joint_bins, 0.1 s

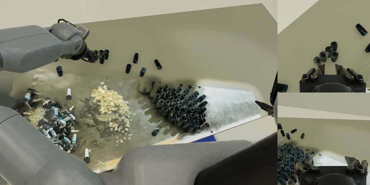R joints 43 -55 -65 123 54 -33 -52, 294 -459 240, 76 30 -58, 37 -93 0, 89. L joints -46 -43 103 -92 -98 28 0, 582 179 73, 42 -34 -84, -63 -78 0, 30. Camera 2 202 869, 44 -23 -87, -11 -97 20

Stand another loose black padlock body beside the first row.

128 128 128 128 128 128 128 255 121 146 135 121 140 124 136 110
